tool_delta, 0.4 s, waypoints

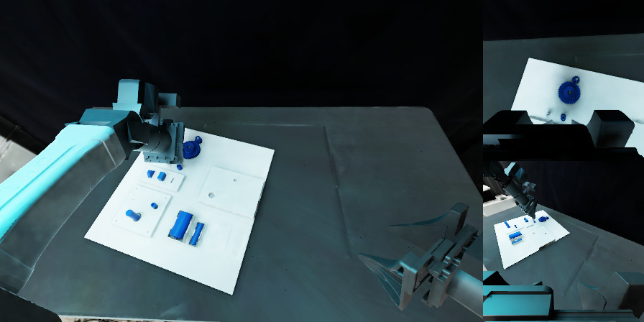R 218 369 54, -48 53 70, 83 0 56, 73. L -194 475 284, 5 87 49, 100 0 -9, 39. Camera 530, -2 86 51, 100 3 0

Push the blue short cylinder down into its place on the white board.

R500500500500500500500 L486502529498500500499
